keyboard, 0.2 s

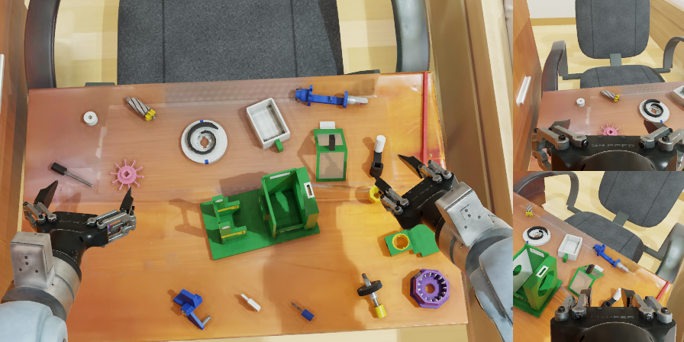R 187 967 318, -32 68 65, 80 -17 57, 42. L -227 968 294, 9 60 79, 99 -2 -10, 104. Camera 1099, 0 95 31, 100 0 0

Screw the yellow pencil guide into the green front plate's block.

R> d1 f4 s1 k1 q7 l4 x1
